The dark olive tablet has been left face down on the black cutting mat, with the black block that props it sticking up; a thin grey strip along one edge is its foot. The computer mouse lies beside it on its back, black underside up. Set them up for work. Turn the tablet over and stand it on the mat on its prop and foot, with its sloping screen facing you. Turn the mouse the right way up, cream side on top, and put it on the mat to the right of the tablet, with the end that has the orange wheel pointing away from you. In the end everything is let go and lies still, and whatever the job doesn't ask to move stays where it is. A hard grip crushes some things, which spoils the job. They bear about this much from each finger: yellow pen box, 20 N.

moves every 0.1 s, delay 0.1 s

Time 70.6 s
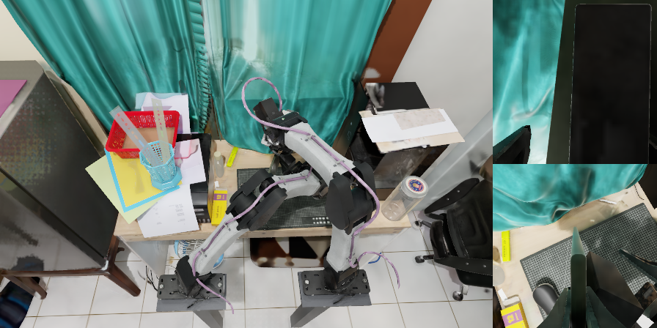C556 R529697405517582554593506463008 L537715402456524586422536450068

R500486503505501502493 L510499480
R500489502504501502493 L511497480
R500494501 L509499479499500499500
L505517478496500500500
R499503500 L501532477494499500500
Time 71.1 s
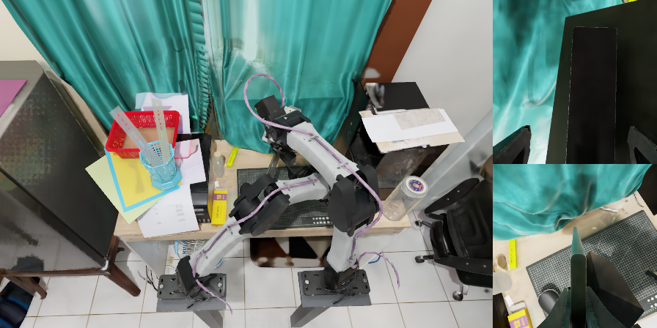C556 R530693406517579558592509462008 L542711395459526587422539452068

R499504500 L496545477491497498500
R499504501 L491551477489496495500
R499503501 L491538484491496495500
R499503501 L485536482491494494500
R499503500 L481538478490493492500
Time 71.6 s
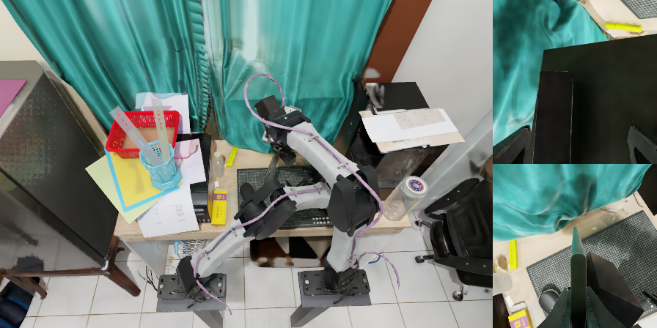C556 R530693406517579558592509462008 L541723388459535584425539447068

R502503500498500500493 L474542471488491491500
R505503499 L472540466487490489500
R508502499497500501493 L473529465488488486500
R512502500496500502493 L474519465490487483500
R516502501495500503493 L474512466491485482500
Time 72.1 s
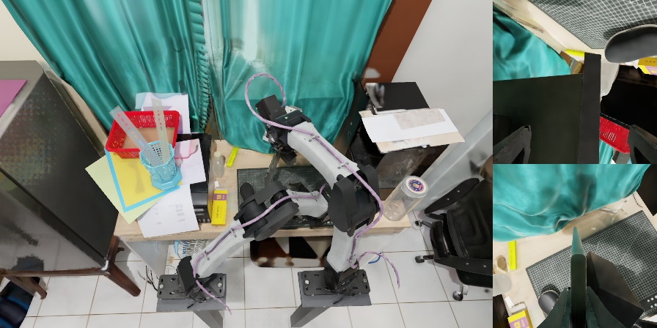C556 R531693406517580558591509461008 L531739377454550574435537434068

R518501501495498503493 L473511467492484482500
R519500500495497503493 L472512470493482482500
R519499499495495502493 L471513471493481483500
R520499498495494502493 L470511475493479483500
R521499498495493502493 L471510477494478483500
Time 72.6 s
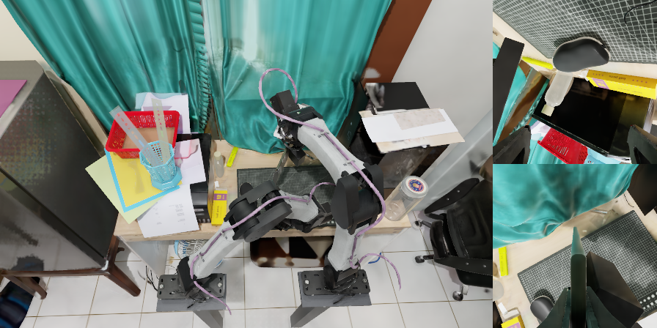C556 R540694409517582555590509458008 L520743365452564560455540420068

R522499497495492502493 L470508481495477484500
R522500497495492501493 L469508484495476485500
R521502497495491501493 L470508486496476486500
R519504496495490502493 L472508488496475487500
R518505496495490502493 L474507490497475488500
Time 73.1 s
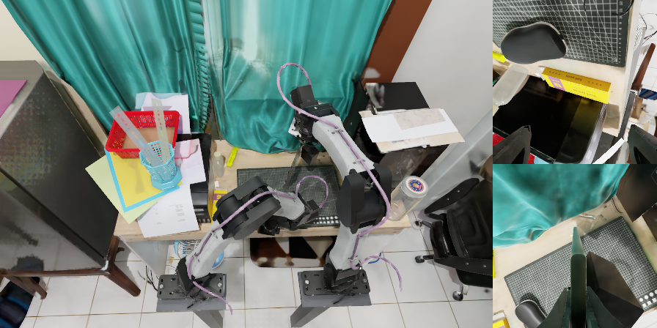C556 R552694411516584552592507461008 L507747359450576541486540409068

R516506496496490503493 L475506491498474488500
R513507496496490503493 L477506493498474489500
R511508496496489504493 L479505495498473490500
R508509496497489505493 L483505499498473490500
R505509496498489506493 L484504501498472490500
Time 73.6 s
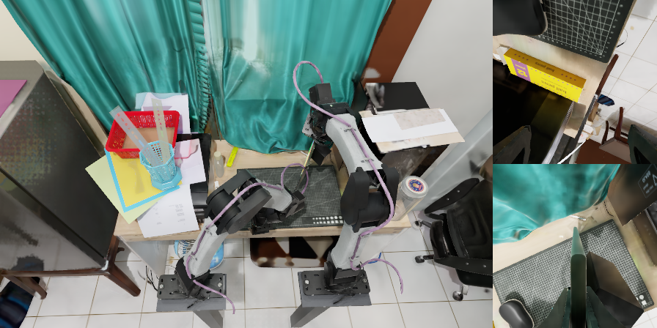C556 R561695412513586550593506465008 L500750358449582526516539409068

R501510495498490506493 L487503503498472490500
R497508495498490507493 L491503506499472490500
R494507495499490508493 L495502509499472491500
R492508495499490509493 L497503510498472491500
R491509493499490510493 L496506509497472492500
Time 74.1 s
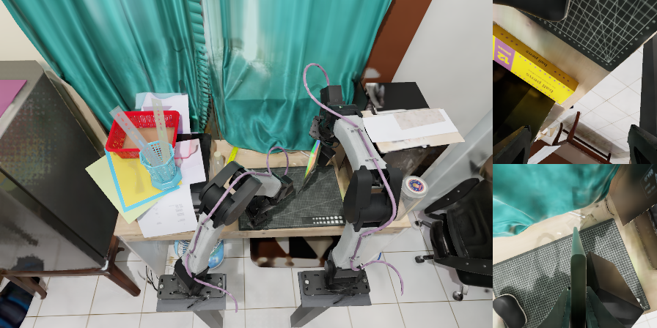C556 R565698412507587548595509470008 L496751363456589512550536421068

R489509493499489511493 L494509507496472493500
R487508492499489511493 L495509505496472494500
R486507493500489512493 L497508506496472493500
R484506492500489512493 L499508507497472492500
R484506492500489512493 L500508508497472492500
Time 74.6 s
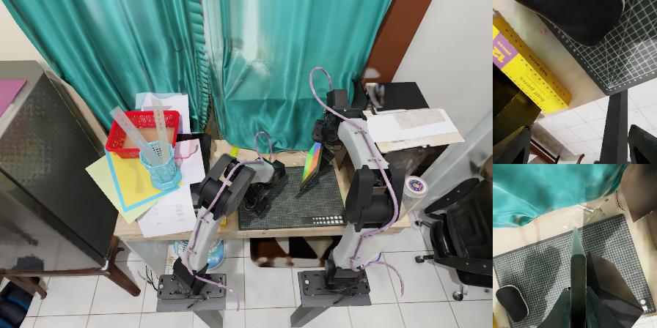C556 R565702411498588547596515476008 L497752371465594501577529443068

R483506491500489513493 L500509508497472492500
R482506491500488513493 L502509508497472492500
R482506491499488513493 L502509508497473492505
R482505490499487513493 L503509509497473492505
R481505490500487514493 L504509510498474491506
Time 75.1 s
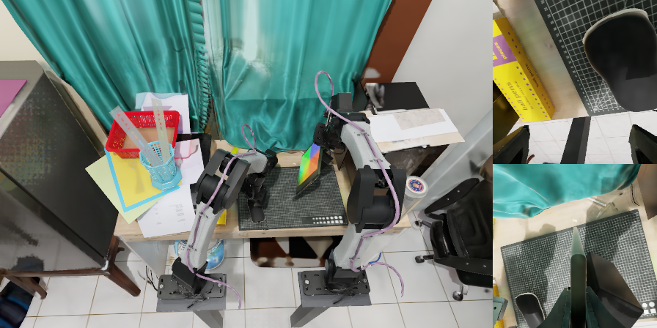C556 R563704410489588546596521483008 L498754377477597495593520471071

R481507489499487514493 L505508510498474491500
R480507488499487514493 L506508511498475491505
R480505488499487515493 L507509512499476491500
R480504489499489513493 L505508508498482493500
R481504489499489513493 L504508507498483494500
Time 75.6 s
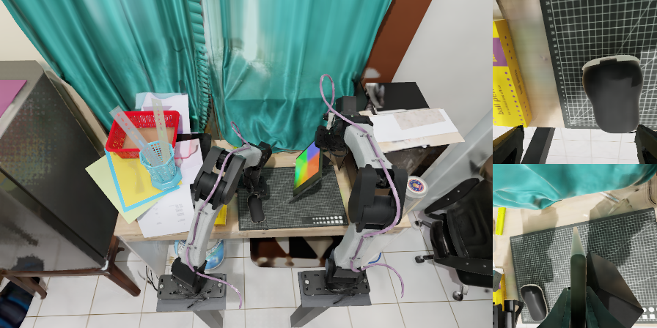C556 R562706409479587545596528491008 L500755383489599493599511498078

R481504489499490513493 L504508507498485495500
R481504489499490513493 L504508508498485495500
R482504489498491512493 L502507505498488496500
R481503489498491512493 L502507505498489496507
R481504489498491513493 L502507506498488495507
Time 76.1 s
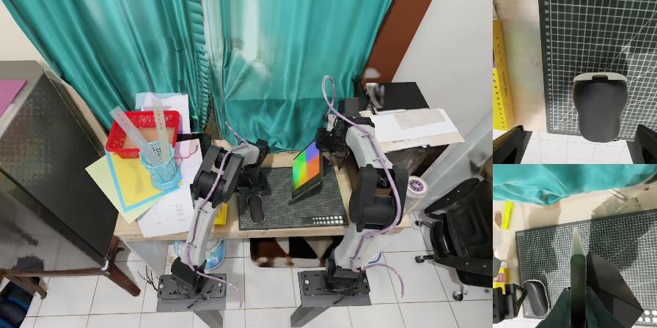C556 R561707408474586544595531496008 L502756386495600493599505513079

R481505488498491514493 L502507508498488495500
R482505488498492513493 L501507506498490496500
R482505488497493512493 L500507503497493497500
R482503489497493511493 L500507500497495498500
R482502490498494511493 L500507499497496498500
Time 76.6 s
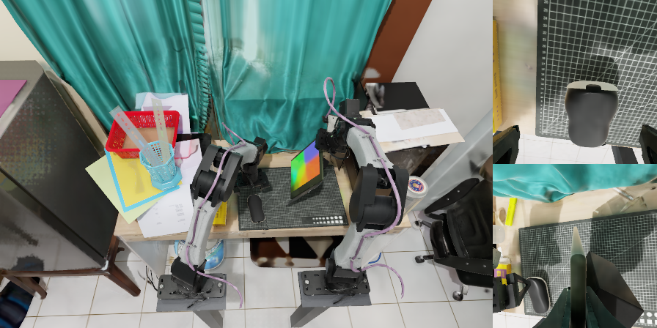C556 R561708407471585544595533498008 L503756388500600493598502522084

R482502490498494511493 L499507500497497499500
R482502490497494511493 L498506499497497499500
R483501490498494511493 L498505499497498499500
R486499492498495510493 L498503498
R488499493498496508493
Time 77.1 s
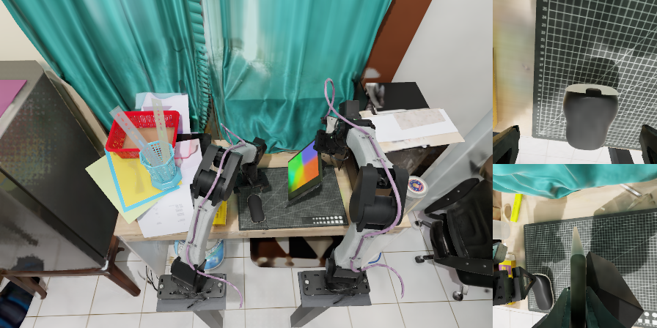C556 R559709406467585542593536501008 L502757389501600492597501524084

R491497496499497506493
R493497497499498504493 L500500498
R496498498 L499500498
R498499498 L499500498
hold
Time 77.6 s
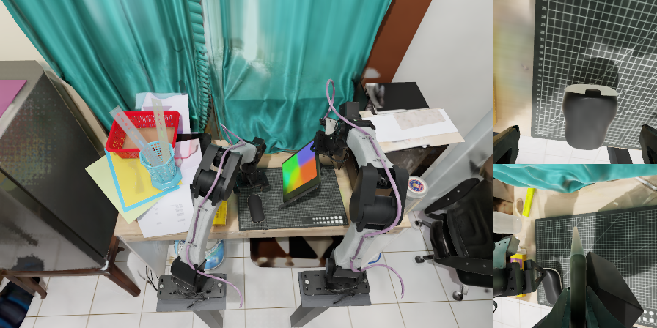C556 R556708405461583540591542503008 L503757389502600491597500525084

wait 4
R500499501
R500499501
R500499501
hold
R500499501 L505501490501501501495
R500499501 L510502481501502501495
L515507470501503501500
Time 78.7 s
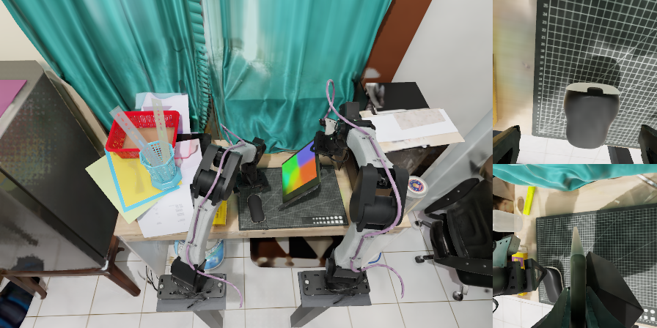C556 R556708404460583539591542503008 L502758387501599490597501525082

L521507466502503500500
R501499501 L524508474505503498500
R501499501 L522508484507501497500
R501499501 L516504497508500497500
L512506502507499497500
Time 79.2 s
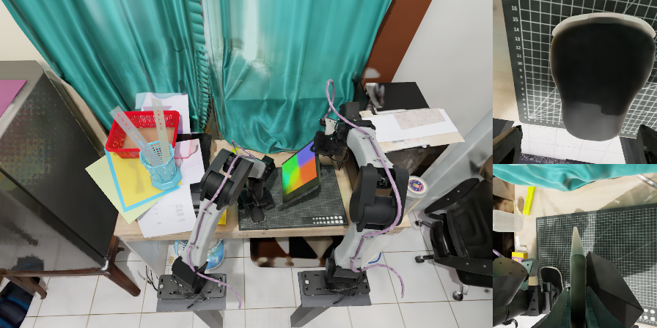C556 R556708404460583539591542503008 L507766373497599485598506520080

L509509505507499497500
L507513502505499498500
L505514498503500499500
L504515497
L502515496
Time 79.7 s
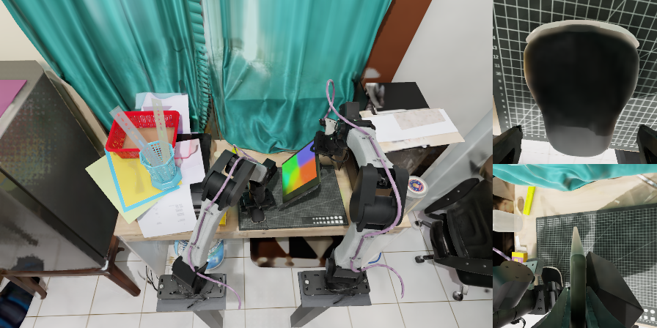C556 R556708404460583539591542503008 L509770374500599490598502521080

L501514496
L501513495
L501512495
L502512495
L502511495
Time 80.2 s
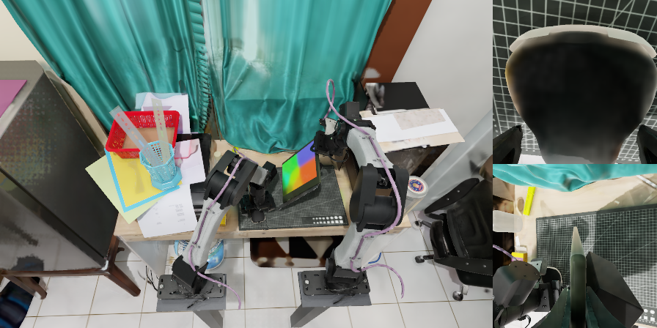C556 R556708405460583539591542503008 L510774374500600490598502521080

L501508495
L501505495
L501504496
L500504495
L500503495
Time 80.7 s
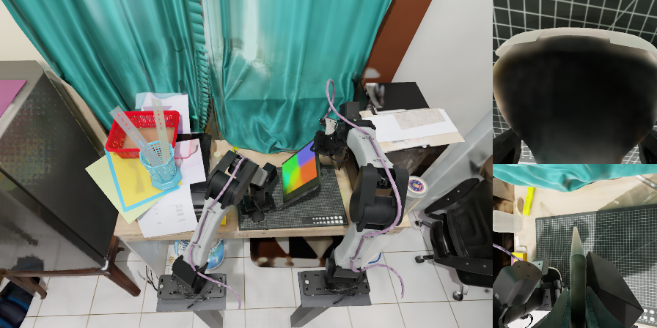C556 R556708405461583539591542503008 L510775374501600491598501521080

L500503496
L501501499
hold
hold
hold
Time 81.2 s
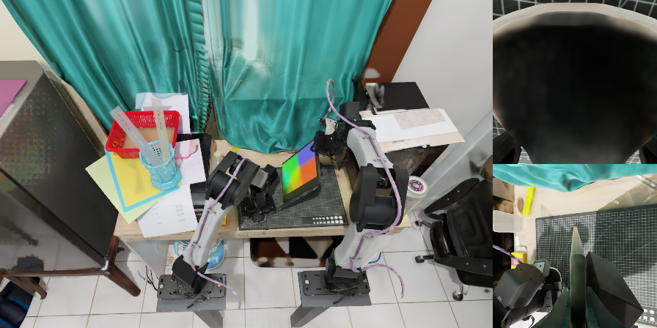C556 R556708405461583539591542503008 L510776372501600491598501521080

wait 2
L499500499500500500492
L499500499500500500492
L500499500500500500483
L501499501501500500483
L501499501501500500483
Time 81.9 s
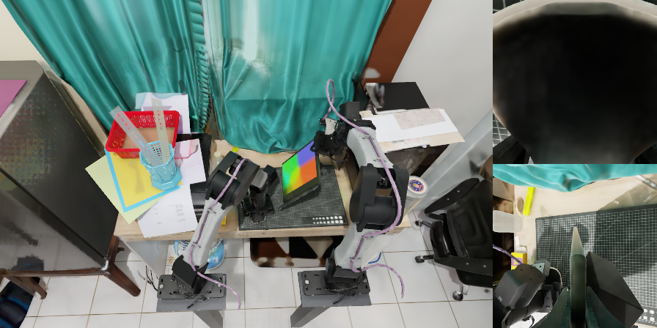C556 R556708405461583539591542503008 L510776372500600490598502521063

L501499501501500500483
L500499501500500500483
L500499501500500500483
L500499501500500500492
L500499501500500500492
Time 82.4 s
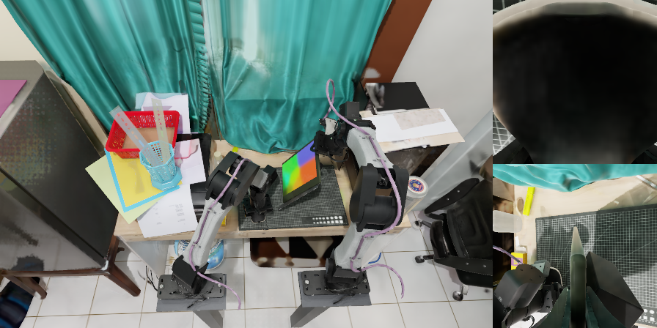C556 R556708405461583539591542503008 L510776372500600491598502521055

L500490501500500500492
L500481501
L499469501501501499490
L497457502503502499490
L497452506505505497490
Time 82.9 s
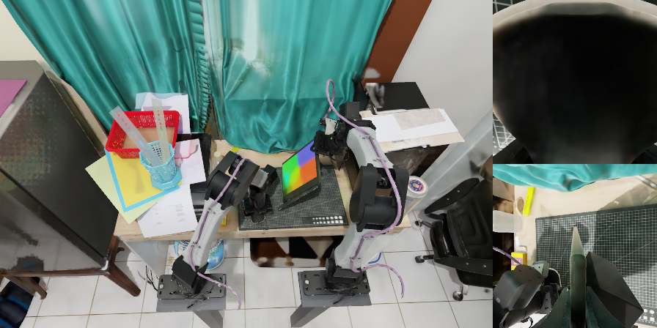C556 R556708405461583539591542503008 L510774371500599490598502521055

L496454507506507497490
L494462508507510497490
L492468507508512497490
L492470510510514496490
L493470515512515495490
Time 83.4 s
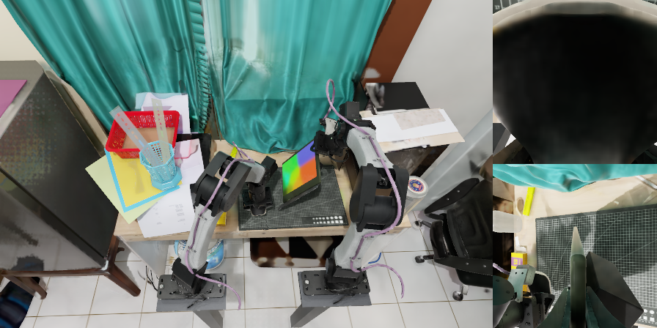C556 R556708405461583540591542503008 L509760373504600497599496511055

R498502501500500501493 L496470521515516494490
R496504502500499503493 L498471525517517493490
R493507503500498505493 L499473526518518493490
R489511504499497507493 L499473527519519493490
R484516504498495510493 L500474527520519493490
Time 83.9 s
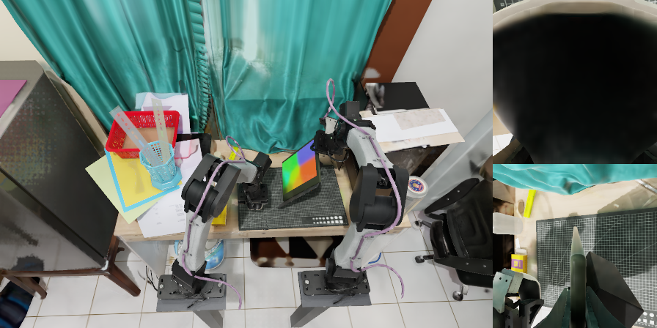C556 R556708406460582541591542504008 L507753376510599508599491492055

R482521504497494512493 L502472528522520493490
R480528504495493513493 L503472529523520493490
R478534503494493514493 L504471530524520492490
R477535502494492515493 L505470531525520492490
R476534501494492516493 L506469531526521492490
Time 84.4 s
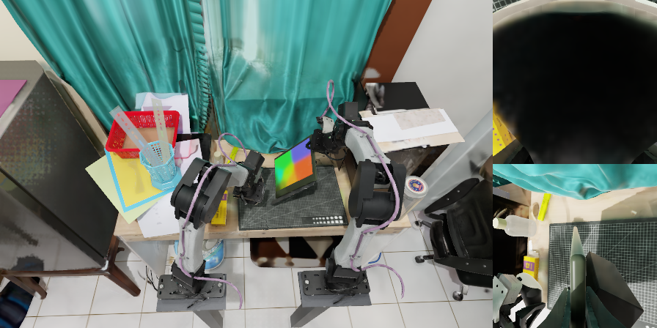C556 R552710409450577541586551509008 L504748381519595525594490467055

R474535499494491517493 L508468531527521492490
R473536497493491518493 L510467531528521492490
R473536495493491518493 L510466531529521493490
R473535494493491519493 L511464531530521493490
R473534494493491519493 L511462531531521494490
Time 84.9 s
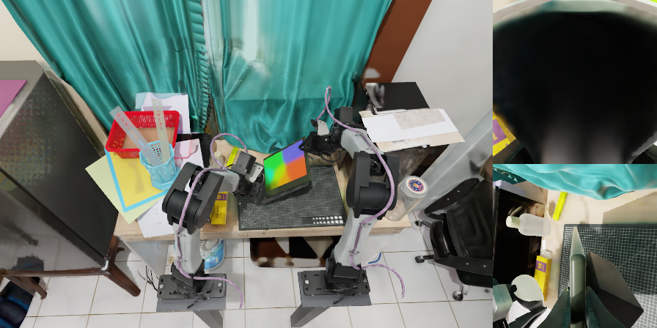C556 R547716412439570537578561515008 L504745385528588538585495448055

R474533493493491520493 L512461531532521494490
R475533491493491520493 L512460530533521494490
R476532490493491521493 L512459530533520495490
R478531488493491521493 L512458529534520495490
R480531487493491522493 L513456529535520496490
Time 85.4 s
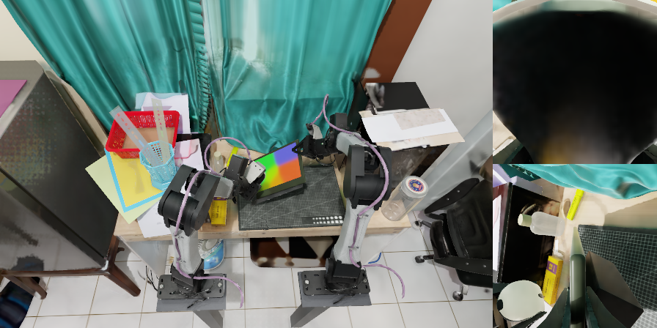C556 R542724415428561533568570520008 L505742390540576551572509431055

R484530485494492522493 L513456527536520496490
R486529484494492522493 L513456525536519497490
R490528483494493522493 L512458523536519497490
R495526484494493522493 L512460522536518498490
R499527483494494522493 L511463520535518499490
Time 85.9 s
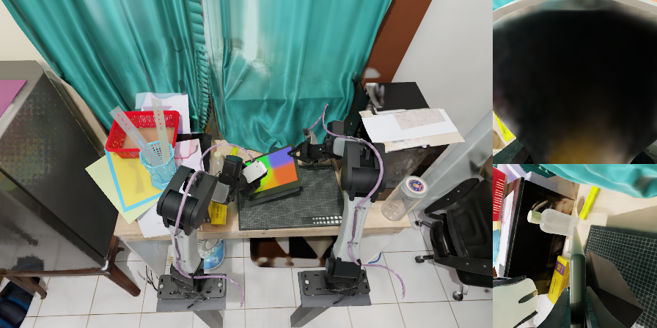C556 R539731416418549529556578526008 L507735395551559562557531424055

R500527482494494522493 L510466517535517500490
R499524482495494521493 L509466515533516500490
R498519482495494519493 L508467513530514499490
R497515483495495518493 L507467512527512499490
R495510483494495517493 L506470510522509498490
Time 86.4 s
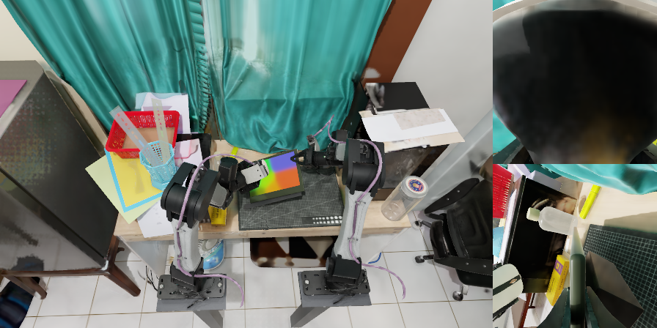C556 R542739416413540528548583529008 L508732399560543567544552427055

R495509484494496517493 L505473508520508498490
R496510484494496517493 L505475507518508498490
R498512484494496517493 L504477506518508499490
R499514483493496516493 L503478505518508499490
R497513483492497515493 L502479505516507498490
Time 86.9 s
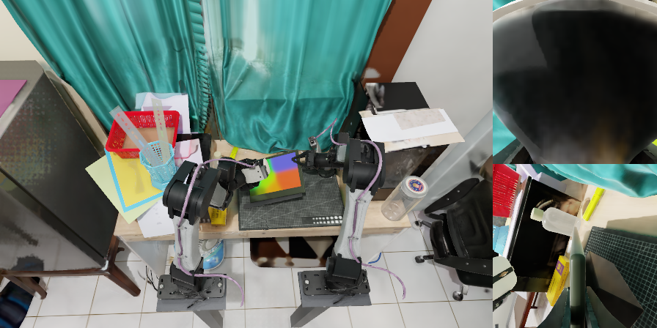C556 R543740416411535528543584533008 L510729400565535568538562432055

R495510482492497514493 L502480504514505498490
R494509482492497513493 L502481504511504498490
R493510481491497513493 L502481503510503498490
R493510481491497513493 L502482503509503497490
R493510481490497513493 L502482503509503497490
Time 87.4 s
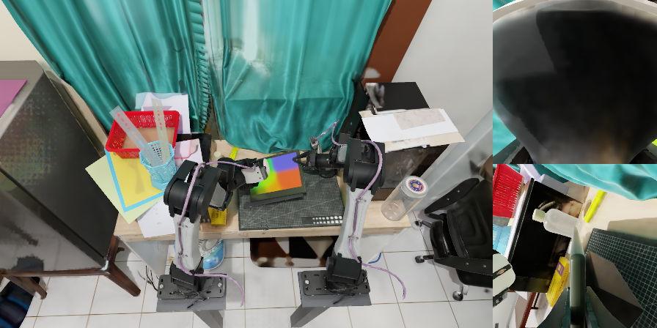C556 R544740417410533528541584534008 L510728400566532568536566434055

R493509481490497512493 L501484503508503498490
R494504484492497510493 L500488503506502498490
R495498487495498508493 L500492502504501499490
R496494492497498506493 L501495501
R497493495498499505493
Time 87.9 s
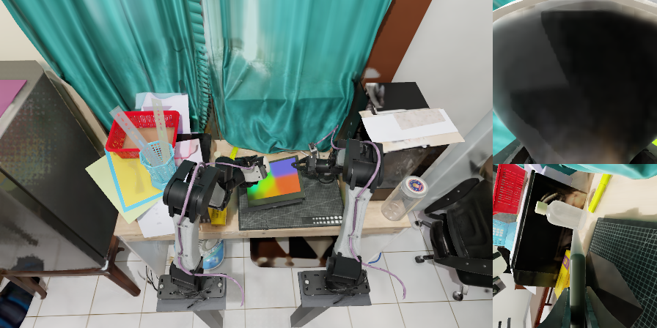C556 R543744413407528525535589529008 L510724401569525568536570438055

R499494499500500503493
R500496501
R500497501
R501498502
R501498502
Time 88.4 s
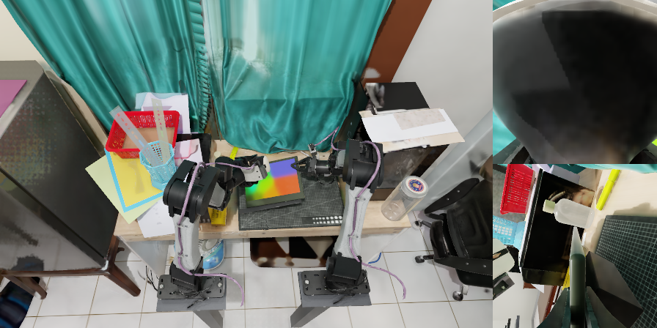C556 R542743411406525524531591528008 L510724401569525568536570438055

R501498502
R501498501
R500498501
R500498501
R500497501
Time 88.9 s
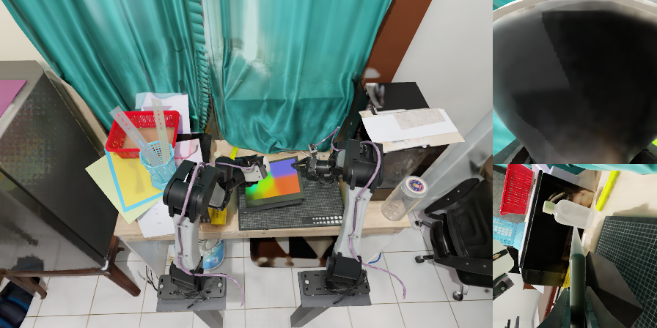C556 R542743412406525524531591528008 L510724401569525568536570438055

R500497501
R500497501
R500500501
R500504502
R500510502
R500516502500499499493
R500519501
R500521501
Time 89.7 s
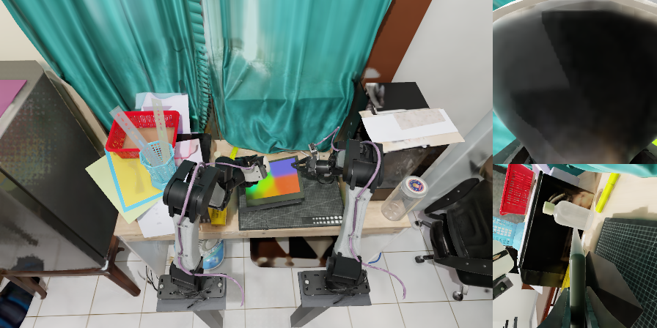C556 R542743412406525525531590529008 L510724401569525568536570438055

R502522498498499499514
R505522495
R509522491498500499514
R512527488500500496500
R513533486500500495513
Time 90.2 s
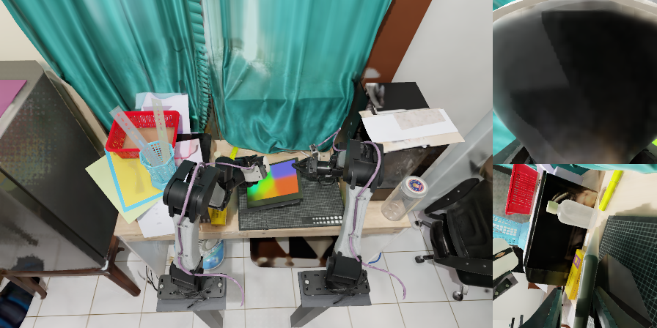C556 R543744411405521524527592528022 L510724401569525568536570438055

R513538483500500494512
R509538486499499494506
R506539485499499493510
R504538486499498493510
R504538487499498493506
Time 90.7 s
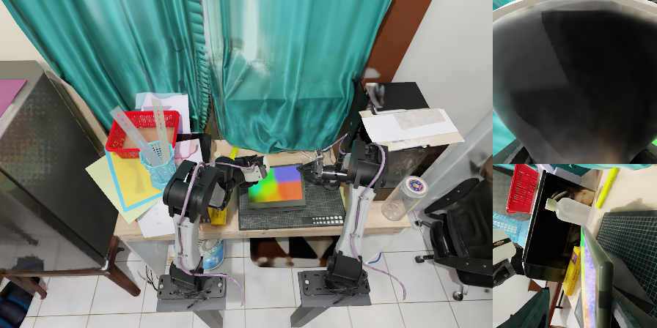C556 R548746408405519526527592530041 L510724401569525568536570438055

R503538487497498493500
R503539490496498493505
R502538492496498492505
R502539493496498492500
R503540492496498492500
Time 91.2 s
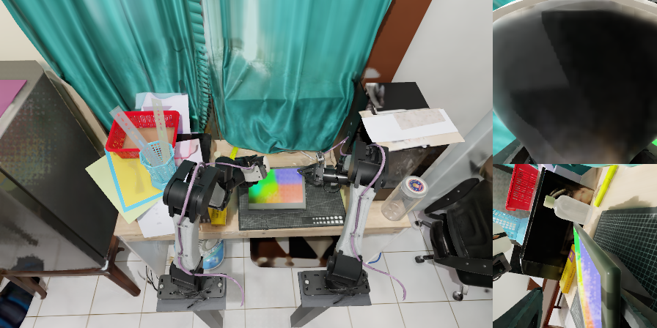C556 R549749407405518526526591531049 L510724401569525568536570438055

R503540492496498492500
R502537492496498492500
R501534491496498492500
R500532491496498492500
R500532491496498492500
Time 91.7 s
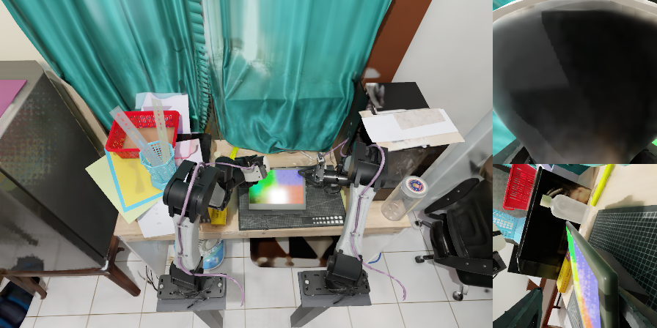C556 R550751407405518526525591531049 L510724401569525568536570438055

R500532491496498492500
R500532491496498492500
R500530491495498492500
R500524493495499492500
R501516496497499493500
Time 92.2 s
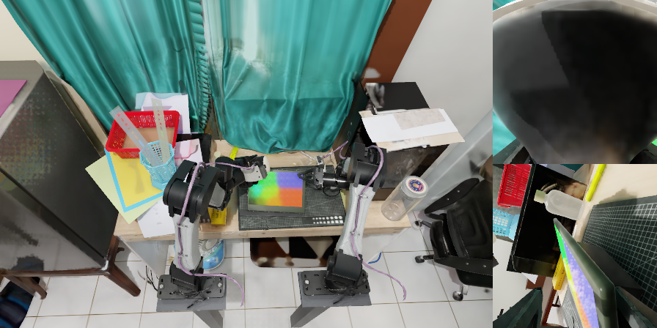C556 R550755406405519525526592530049 L510724401569525568536570438055

R501511498498499493500
R501510498498499494500
R501507499499500496500
R501504499
R500502500
